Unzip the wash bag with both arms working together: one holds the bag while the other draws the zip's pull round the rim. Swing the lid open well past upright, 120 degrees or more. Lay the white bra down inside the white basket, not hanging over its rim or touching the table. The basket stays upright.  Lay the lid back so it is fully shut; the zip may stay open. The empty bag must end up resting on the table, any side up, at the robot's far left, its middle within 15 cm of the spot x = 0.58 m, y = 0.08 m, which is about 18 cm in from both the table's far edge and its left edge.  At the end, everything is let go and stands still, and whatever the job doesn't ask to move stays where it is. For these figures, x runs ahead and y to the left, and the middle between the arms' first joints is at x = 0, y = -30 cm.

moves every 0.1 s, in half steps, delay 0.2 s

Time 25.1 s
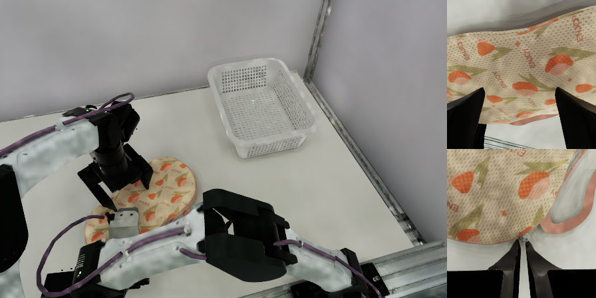C550 R450677313497573568600499505010 L439667350485598511571503571085

R513502512501486502491 L495574488
R521500516501478502491 L491584481491500504500
R524500517500474500491 L488596476488500505500
R525500521501472498491 L488604476488500507500
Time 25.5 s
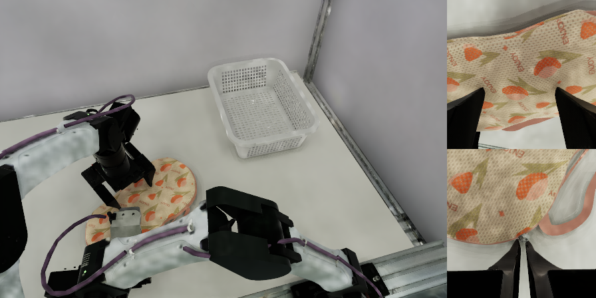C550 R451678314494573568600500508010 L440669353488598516571497571085

R525500523501470498491 L489612478488500507500
R526498526501470496491 L489610480488500507500
R525498530501468496491 L489610480486500506500
R525498532501468496491 L489604480486500506500
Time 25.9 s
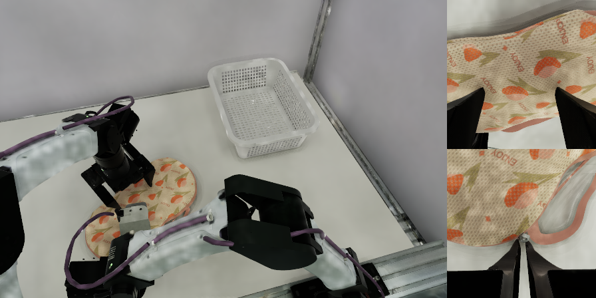C550 R454678316485573567598502519010 L440669353488598518571496570085

R526498534501466496491 L489602480488500507500
R526498540503468497491 L491602481488500507500
R529498547503470497491 L489602480486500506500
R529498552504472495491 L489604480486500506500
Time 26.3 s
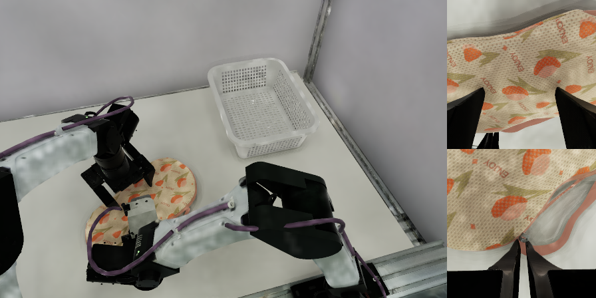C550 R457678320476573564595502533010 L440669353488598518571495570085

R533498555505474495491 L491602481486500506500
R536498559508474494491 L489602480486500506500
R541498563510474494491 L491602481486500506500
R546498568510470494491 L491602481486500506500
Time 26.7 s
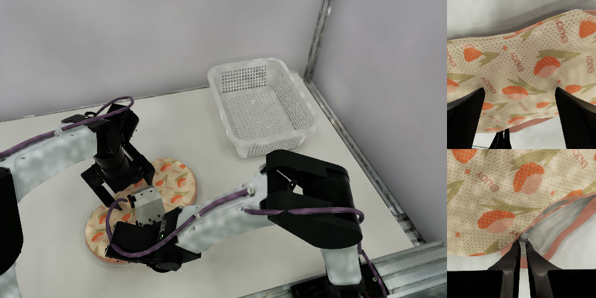C550 R460678325467575558589505545010 L440669353488598518571495570085

R551496570512466493491 L489602480486500506500
R557498572514462494491 L489602480486500506500
R561498573517462492491 L489602480486500506500
R567498574519462491491 L489602480486500506500
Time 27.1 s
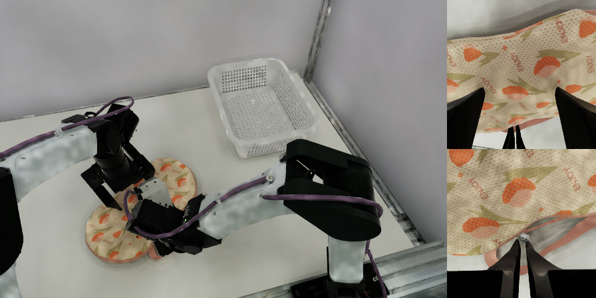C550 R462678330455575548579509561010 L440669353488598518571495570085

R576498573520462487491 L489602480486500506500
R581498574523464485491 L489604480486498506500
R582498570523464485491 L484604477485498510500
R581498568523464485491 L476604473482498512500
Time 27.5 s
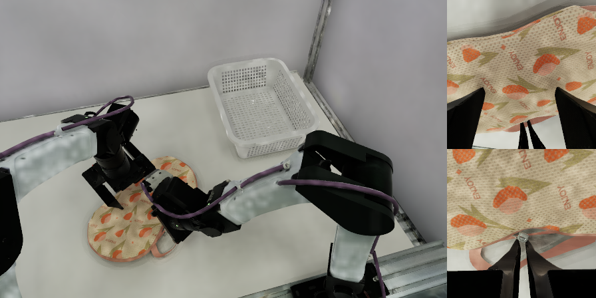C550 R465678335442573535562513577010 L441669353490598520571493570084

R578498565521462485491 L469602469479498515500
R572496561520462487491 L460594464478498519500
R570498561520460487491 L455588461476498520500
R569498560520460487491 L450582457475498524500
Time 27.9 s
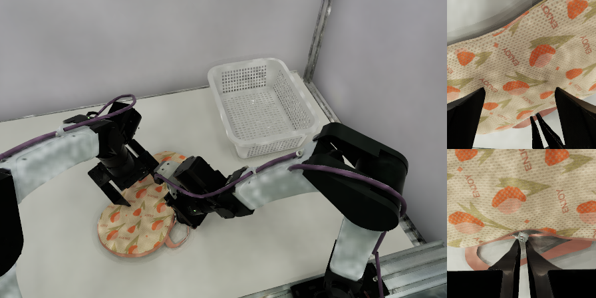C550 R471678342435572525546511588010 L445668355496597523571487569084

R568500562518460486491 L444582454472498528500
R563500567516460488491 L438584448469498529500
R557500572516460488491 L433582449471498531500
R552506574516460488491 L429584448470498533500
